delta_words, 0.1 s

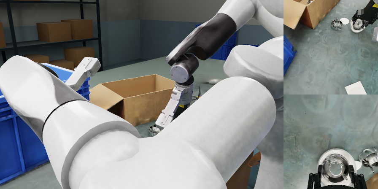R 137 416 800, 3 95 30, -84 -14 52, 56. L -131 342 583, 27 77 58, 90 0 -43, 69. Camera 479, 0 33 94, 100 0 0

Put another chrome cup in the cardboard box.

R down 8 away 3 tipaway 0 close 4 L right 0 tipaway 0 open 1
